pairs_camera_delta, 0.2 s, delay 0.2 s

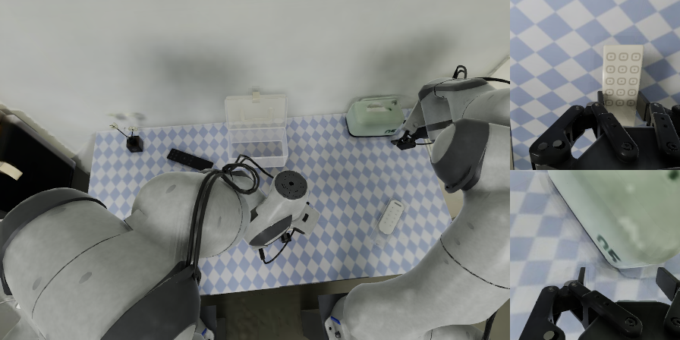R 528 -137 1079, -29 2 96, 54 -82 18, 88. L 70 174 909, -1 42 91, -23 -88 41, 44. Camera 950, 0 -41 -91

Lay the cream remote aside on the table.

L: position x=+13 y=+68 z=-34 rotation rx=+0.7 ry=+1.9 rz=+2.1 grip=-40
